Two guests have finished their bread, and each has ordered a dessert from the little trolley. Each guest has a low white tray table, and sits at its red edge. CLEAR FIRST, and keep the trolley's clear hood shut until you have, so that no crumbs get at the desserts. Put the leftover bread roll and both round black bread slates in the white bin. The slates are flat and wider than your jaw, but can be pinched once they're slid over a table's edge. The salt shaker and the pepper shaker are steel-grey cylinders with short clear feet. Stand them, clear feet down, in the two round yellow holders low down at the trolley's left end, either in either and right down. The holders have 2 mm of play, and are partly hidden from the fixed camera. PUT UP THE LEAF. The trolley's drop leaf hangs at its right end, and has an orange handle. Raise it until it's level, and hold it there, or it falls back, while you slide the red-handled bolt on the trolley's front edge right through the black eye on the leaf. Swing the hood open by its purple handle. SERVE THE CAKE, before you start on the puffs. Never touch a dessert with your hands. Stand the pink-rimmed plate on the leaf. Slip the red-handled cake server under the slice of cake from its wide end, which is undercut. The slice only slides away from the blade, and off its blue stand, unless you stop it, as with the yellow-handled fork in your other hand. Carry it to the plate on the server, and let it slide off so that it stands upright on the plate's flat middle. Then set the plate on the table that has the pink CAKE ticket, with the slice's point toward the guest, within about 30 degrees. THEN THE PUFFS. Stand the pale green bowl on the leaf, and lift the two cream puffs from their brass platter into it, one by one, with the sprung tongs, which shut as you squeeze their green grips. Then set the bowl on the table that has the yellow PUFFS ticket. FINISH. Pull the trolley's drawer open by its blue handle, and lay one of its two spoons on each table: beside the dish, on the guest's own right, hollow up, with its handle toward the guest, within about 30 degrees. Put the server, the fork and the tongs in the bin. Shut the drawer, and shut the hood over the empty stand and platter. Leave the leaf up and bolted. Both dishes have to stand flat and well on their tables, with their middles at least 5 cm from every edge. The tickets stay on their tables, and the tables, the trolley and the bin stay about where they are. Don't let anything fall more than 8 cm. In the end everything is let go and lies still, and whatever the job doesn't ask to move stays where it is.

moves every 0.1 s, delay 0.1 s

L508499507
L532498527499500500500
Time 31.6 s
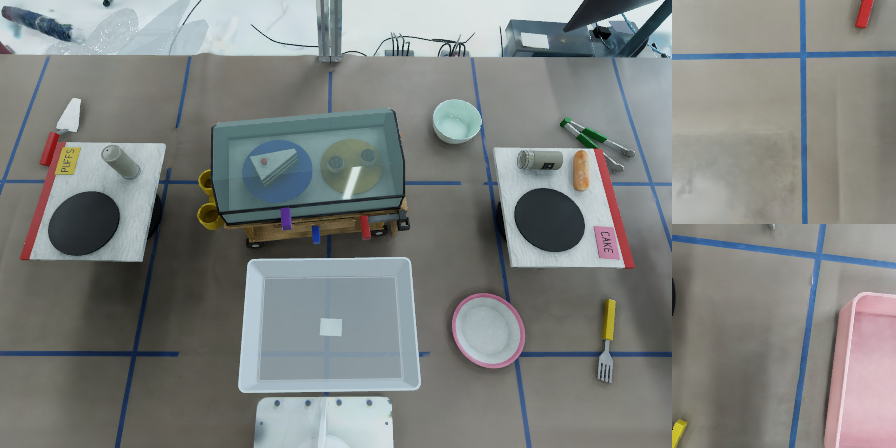C570 R689656299496599487599506512087 L288645311498600496600501499087

L570496553498500501500
L616495578497500501500
L603496567
L639496573497500500500
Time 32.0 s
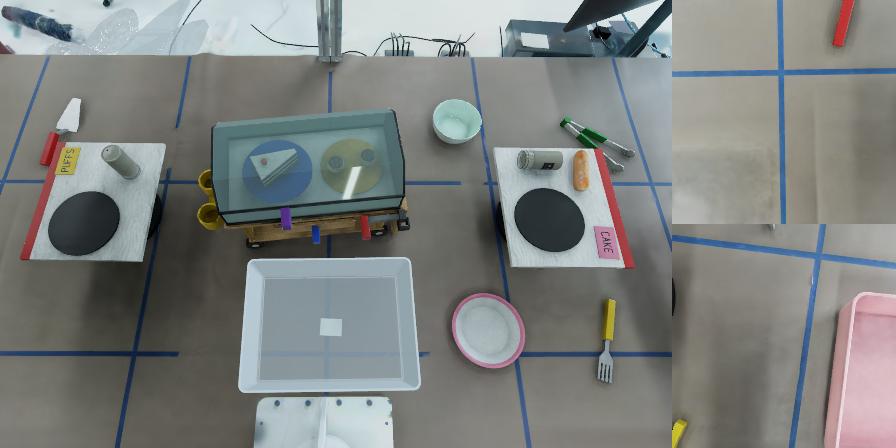C570 R689656299496599487599506512087 L306644324498600494600502498087

L608497552
L643496554497500499500
L612497538
L643496536496500499500
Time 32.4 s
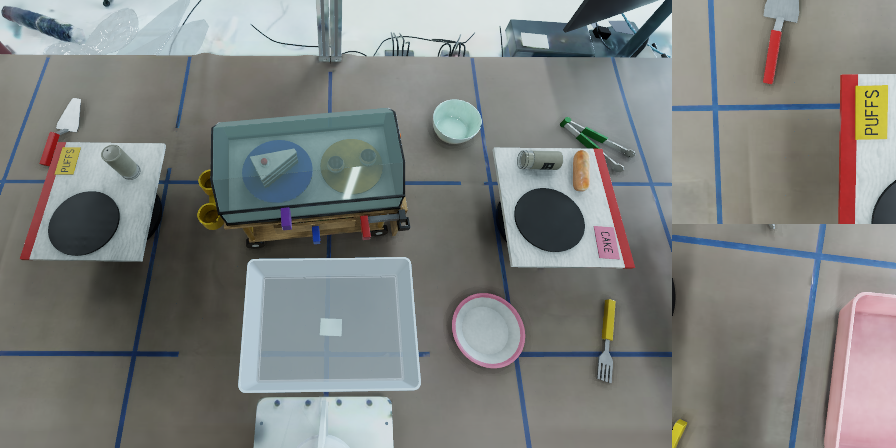C570 R689656299496599487599506512087 L332643336498600493600502498087

L611497525
L632495520497500499500
L600496512
L608495508498500499500
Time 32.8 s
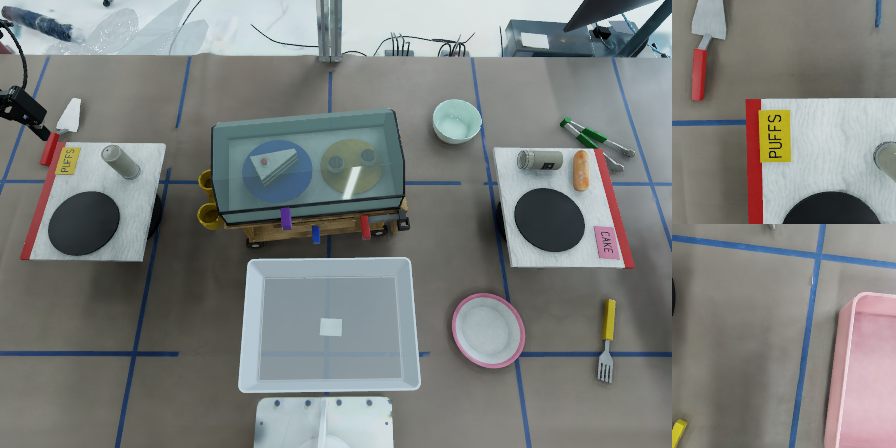C570 R689656299496599487599506512087 L361643343499599490600501498087

L591495503
L568496501
L545498500
L525499500
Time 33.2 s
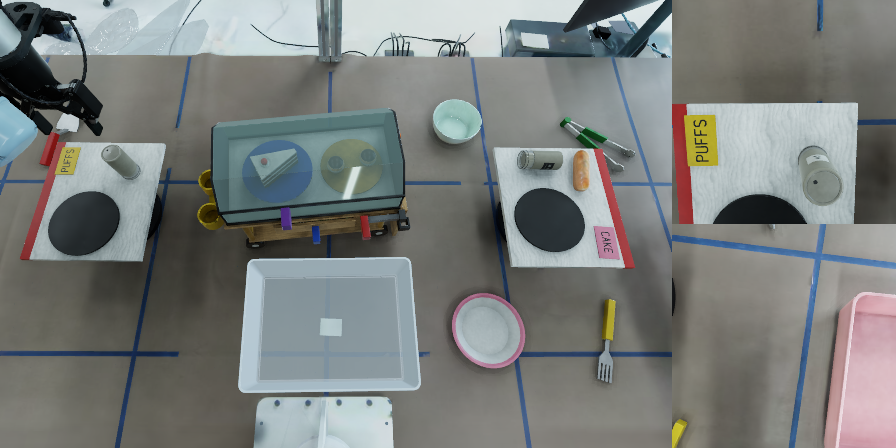C570 R689656299496599487599506512087 L383642344499599489600500498087

L513499500
L507499500
L504499500
L502500500
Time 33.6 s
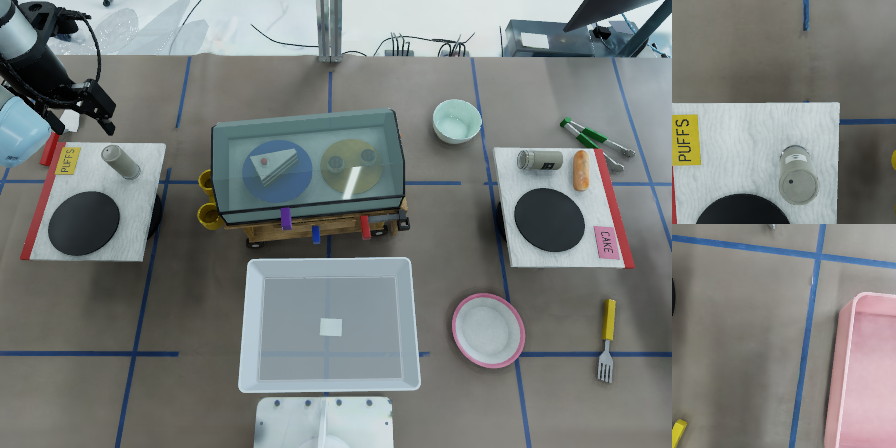C570 R689656299496599487599506512087 L387641344500599488600500498087

hold
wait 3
R498499503500498500500
R491498510501492501500
R479495522502483502500
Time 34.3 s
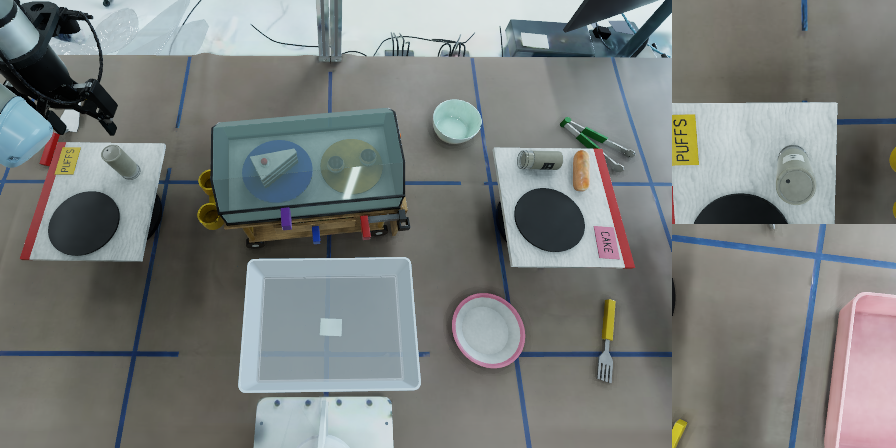C570 R689656299496599487599506512087 L388641344500599488600500498087

R465492535503472503500
R450488548505462505500
R435484559506452506500
R422481565508445507500
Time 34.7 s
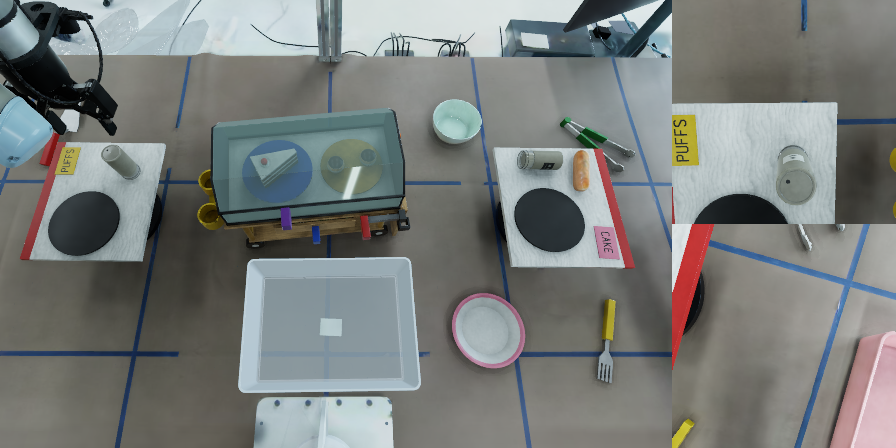C570 R682654306496599489595507532087 L388641344500599488600500498087

R410479569509439507500
R401478568510436508500
R396477565510435508500
R394477559510437508500
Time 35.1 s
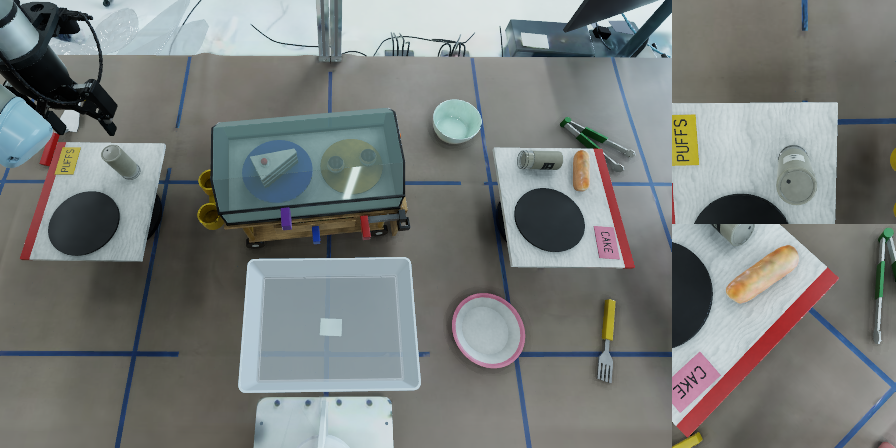C570 R663650322495600493568509572087 L388641344500599488600500498087

R398477551510441507500
R406479542510448506500
R420482532508457505500
R440486522506468504500
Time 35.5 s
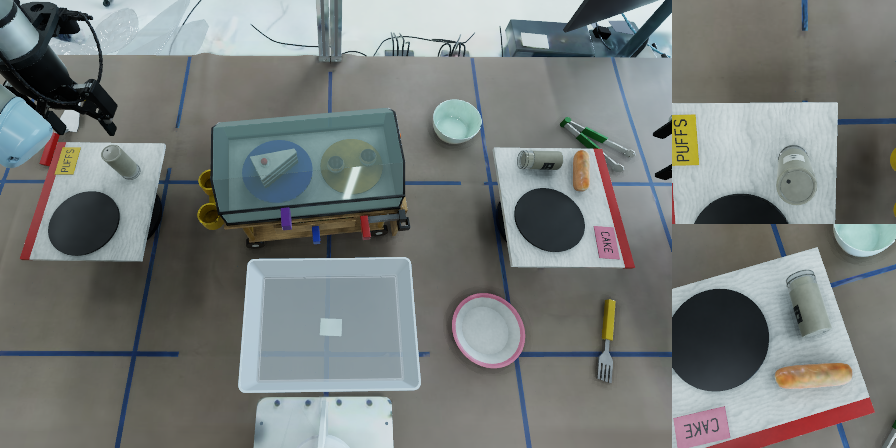C570 R637644336490600498521504598087 L388641344500599488600500498087

R460490514504479503500
R476494507503488502500
R487497504501493501500
R493498502501497501500
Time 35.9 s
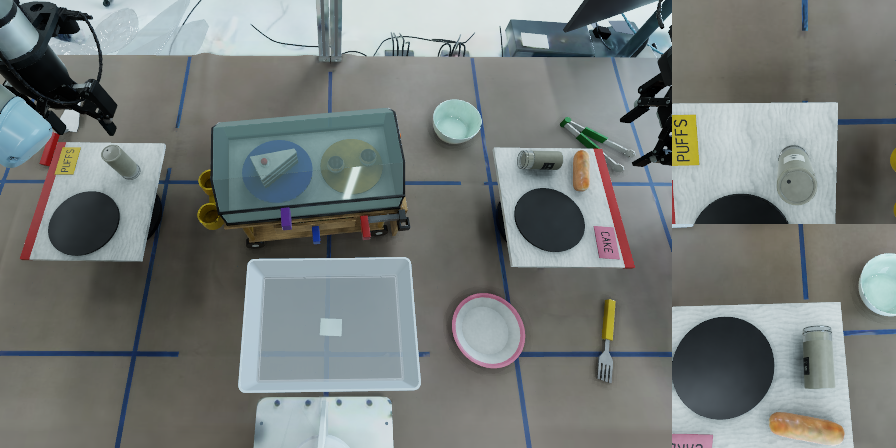C570 R628642340488599500505501600087 L388641344500599488600500498087

R496499501
R497499500
hold
hold
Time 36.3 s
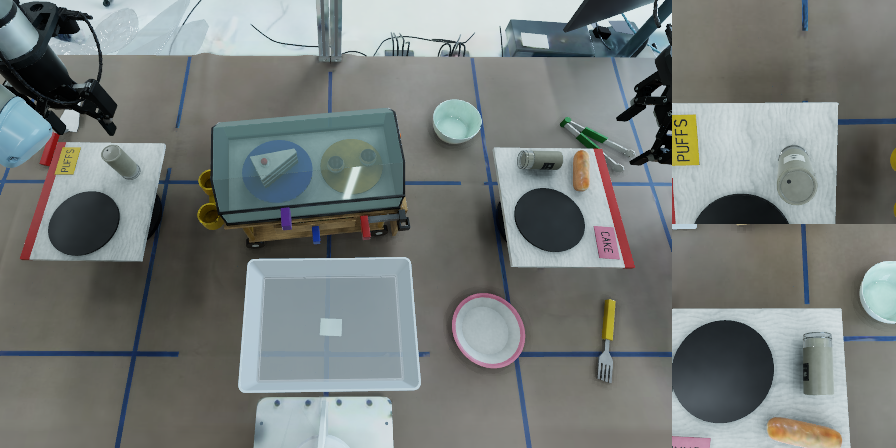C570 R627642340488599500503500600087 L388641344500599488600500498087

hold
hold
hold
hold
R500502501500500500478 L500506501501500500483
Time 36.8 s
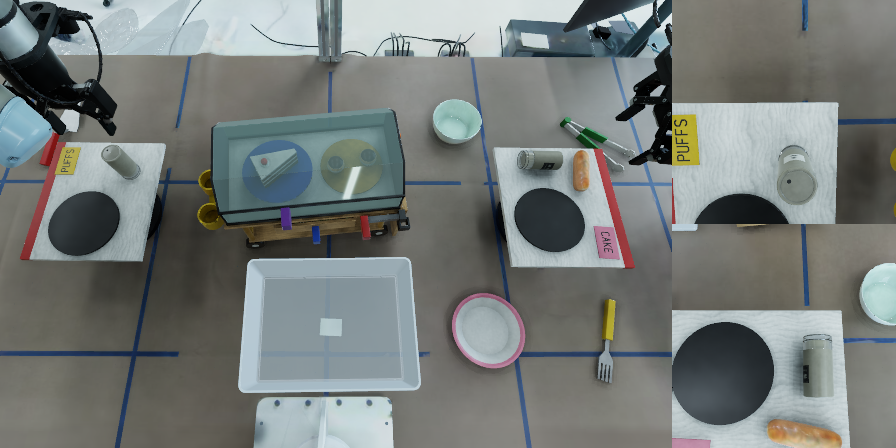C570 R626641340488599500503500600087 L388641344500599488600500498087

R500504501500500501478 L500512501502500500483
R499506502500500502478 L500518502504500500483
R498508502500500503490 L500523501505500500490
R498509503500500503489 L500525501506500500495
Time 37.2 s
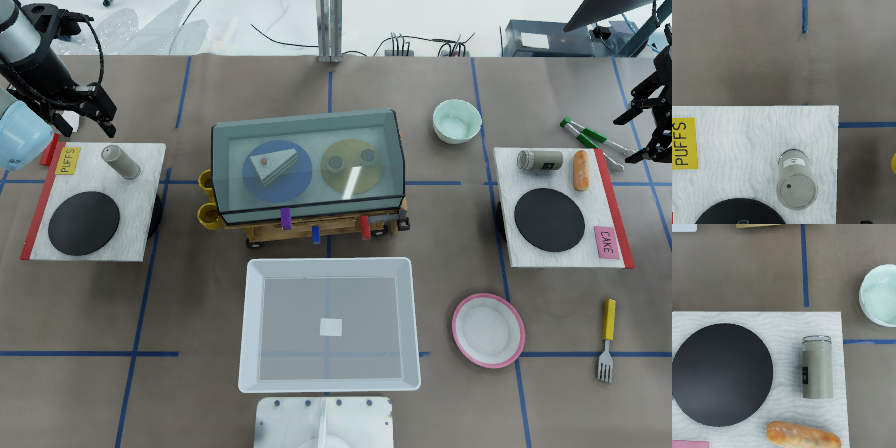C570 R626642340487599501502500600070 L388643345500600490600500499073

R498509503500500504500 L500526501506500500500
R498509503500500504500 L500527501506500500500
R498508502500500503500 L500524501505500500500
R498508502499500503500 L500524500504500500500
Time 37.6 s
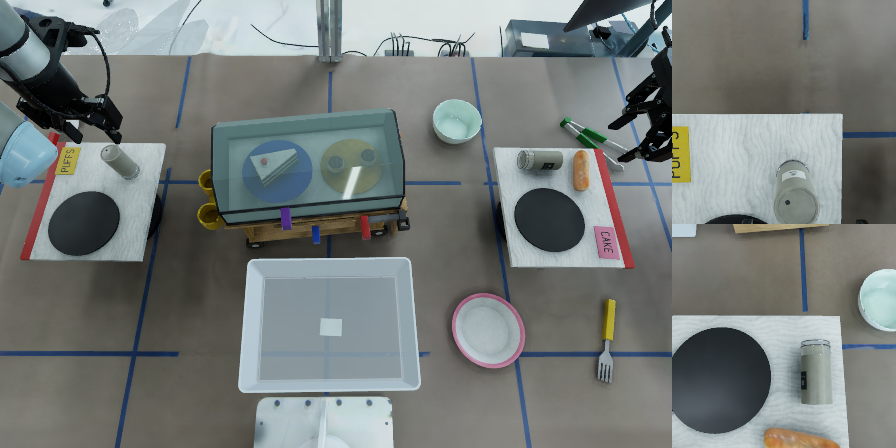C570 R625644341484599501502500600065 L388649345500600495600500499071

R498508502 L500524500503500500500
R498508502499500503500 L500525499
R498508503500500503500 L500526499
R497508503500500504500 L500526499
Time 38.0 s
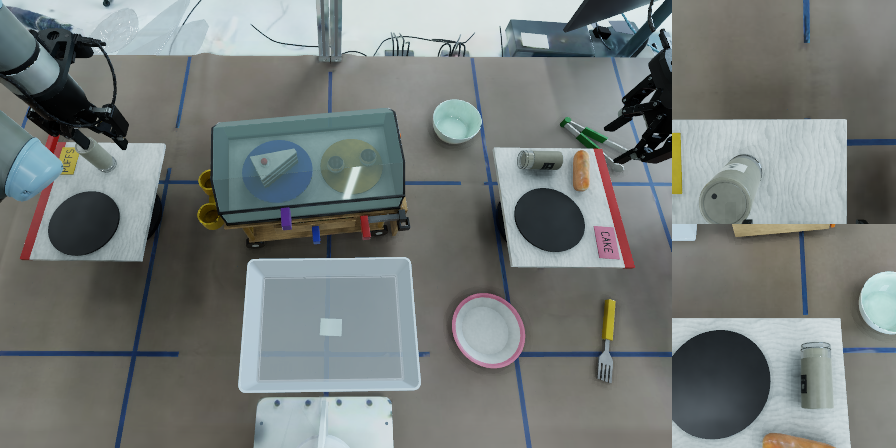C570 R625645341481598500502500600065 L388654346500600498600500499071

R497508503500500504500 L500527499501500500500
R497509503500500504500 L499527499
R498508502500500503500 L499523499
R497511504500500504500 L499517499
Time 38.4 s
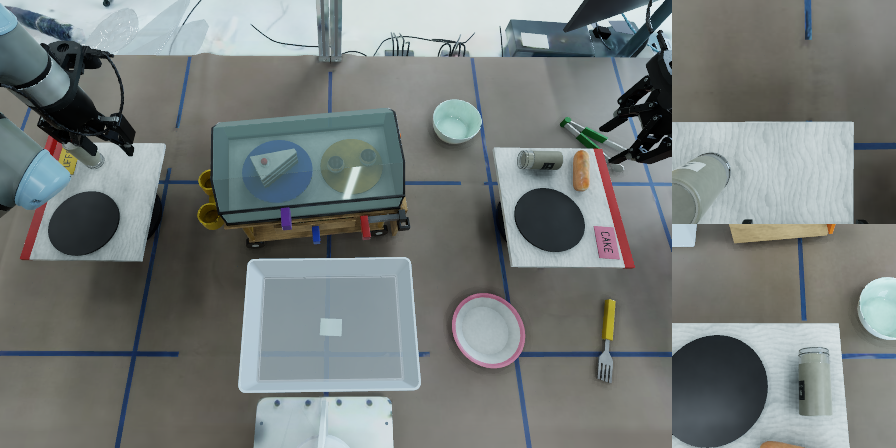C570 R623647342478598500502500600065 L388660346500600499600500499071

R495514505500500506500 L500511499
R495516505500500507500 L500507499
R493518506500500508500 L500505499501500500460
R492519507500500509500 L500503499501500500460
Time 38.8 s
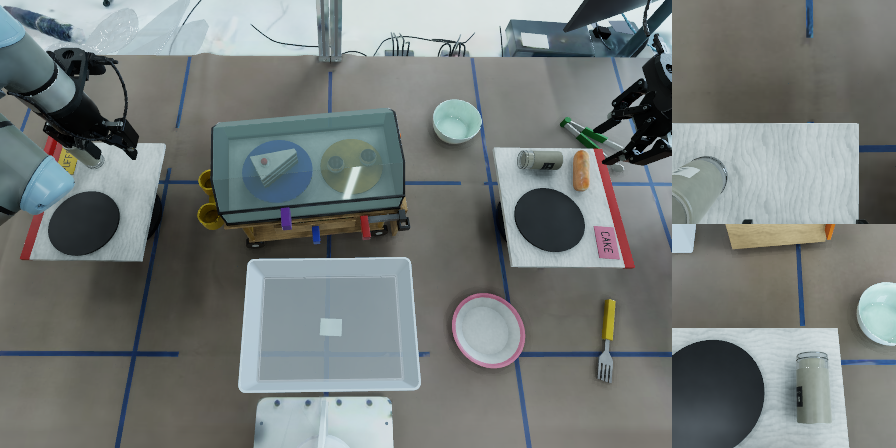C570 R622650343474597501502500600065 L388663346500600499600500499071

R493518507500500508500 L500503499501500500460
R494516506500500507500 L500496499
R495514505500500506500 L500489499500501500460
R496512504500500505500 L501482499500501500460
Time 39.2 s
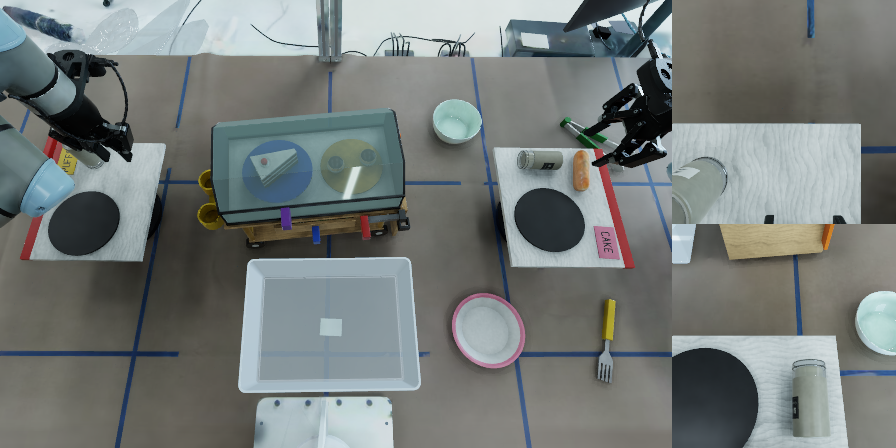C570 R620654345467594501502500600065 L388663346500600500600500499030

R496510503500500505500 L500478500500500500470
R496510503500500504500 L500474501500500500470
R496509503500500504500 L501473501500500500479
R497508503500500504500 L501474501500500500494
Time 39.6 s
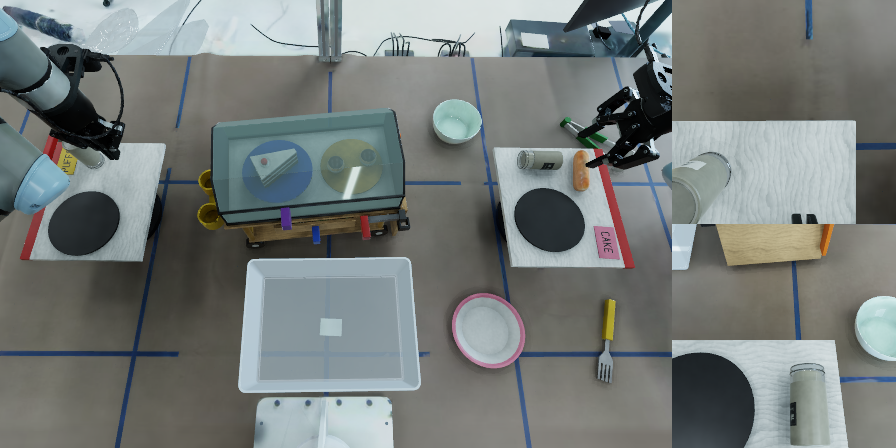C570 R620656345464593501502500600065 L388659345500600500600500499004

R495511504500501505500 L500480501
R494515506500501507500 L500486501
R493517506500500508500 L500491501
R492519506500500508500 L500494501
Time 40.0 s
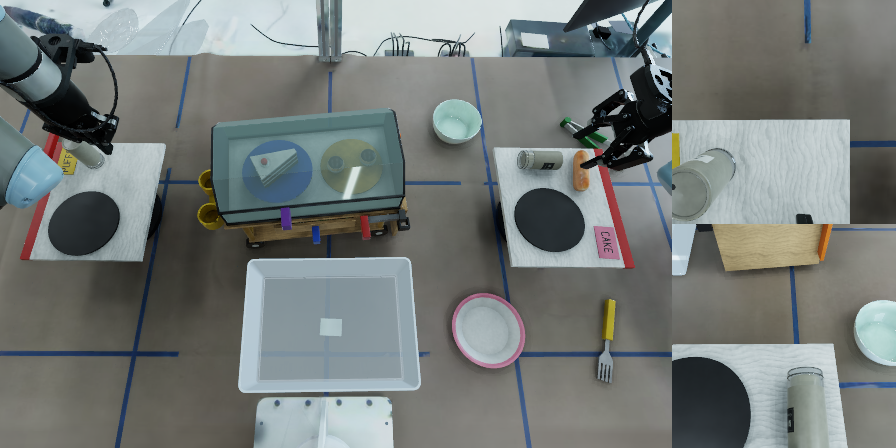C570 R618659346460592501503500600065 L388655345500600500600500499001

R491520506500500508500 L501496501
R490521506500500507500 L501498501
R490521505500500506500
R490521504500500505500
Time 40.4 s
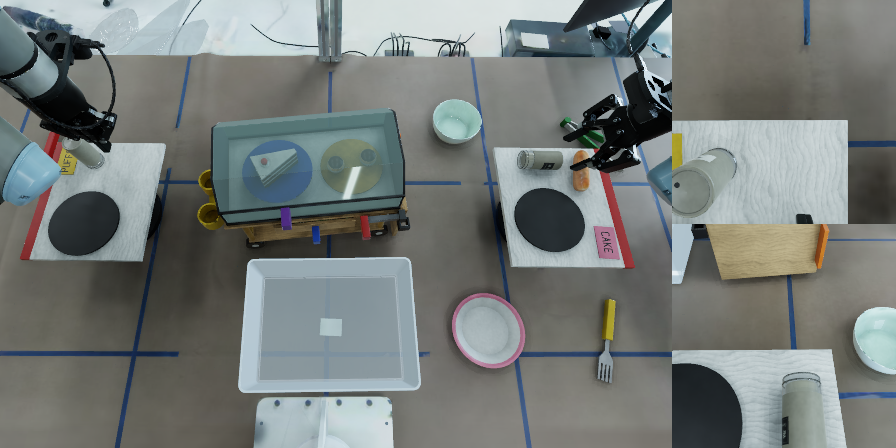C570 R616663348454589501503500600065 L388653345500600500600500499001

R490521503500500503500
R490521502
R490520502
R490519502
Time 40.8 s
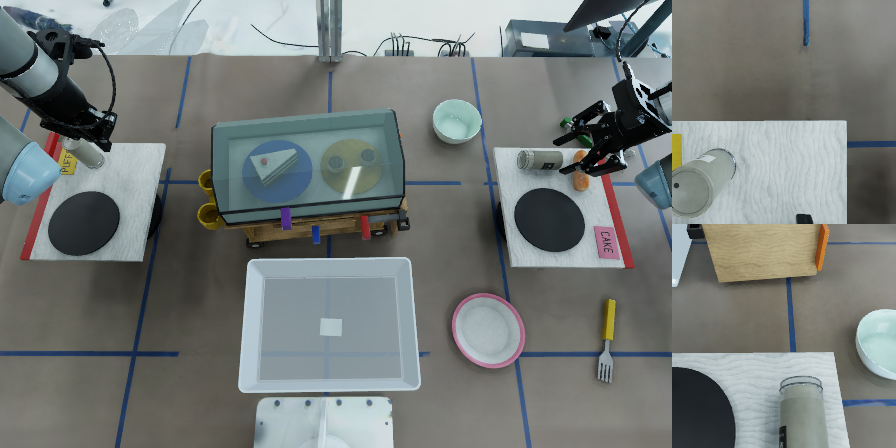C570 R614668348451587501503500600065 L388653346500600500600500499001

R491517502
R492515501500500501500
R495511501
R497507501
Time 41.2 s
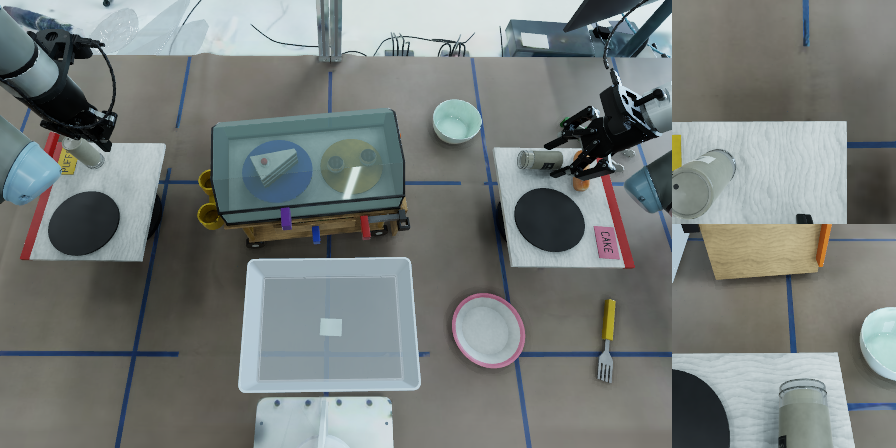C570 R611673349450587501503500600065 L388653346500600500600500499001

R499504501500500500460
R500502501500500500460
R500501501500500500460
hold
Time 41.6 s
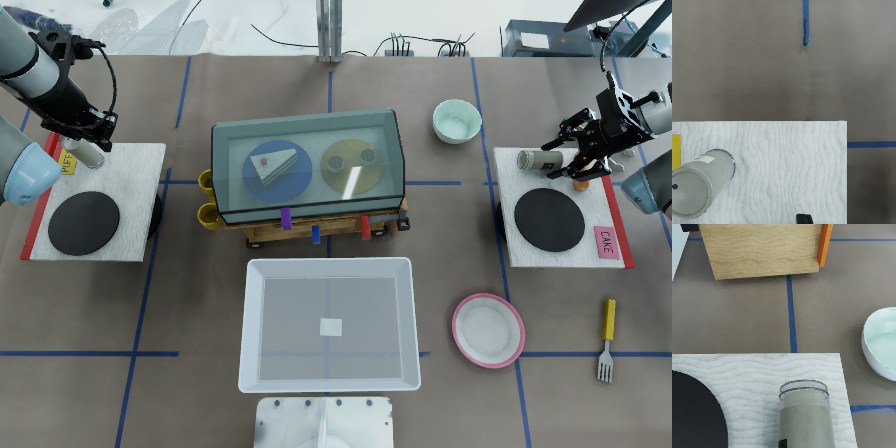C570 R611673349450587501503500600054 L388654346500600500600500499001

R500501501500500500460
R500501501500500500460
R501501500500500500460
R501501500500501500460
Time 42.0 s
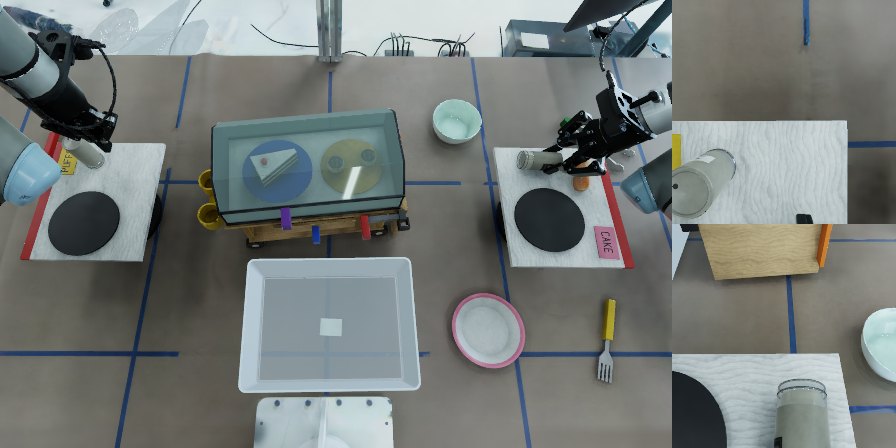C570 R611674349450587501502500600040 L388654346500600500600500499001

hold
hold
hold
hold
